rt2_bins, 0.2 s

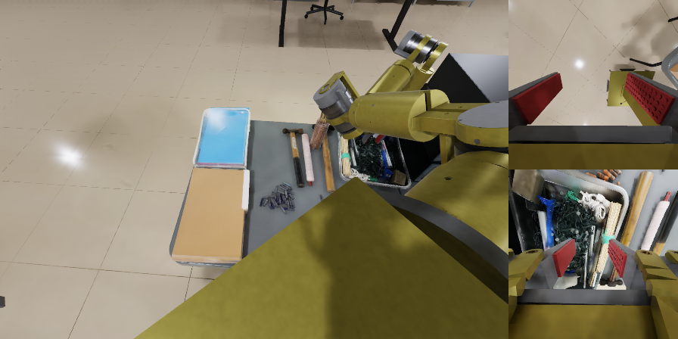R 275 -777 171, 6 3 -100, 55 84 6, 49. L 411 439 252, -1 0 -100, 0 -100 0, 83. Base. Head -35 54. Camera 51 -38 824, 47 -34 -81, -58 -81 0

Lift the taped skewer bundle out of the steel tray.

0 128 128 128 128 128 128 102 128 128 128 128 128 128 0 133 122 131 128 128
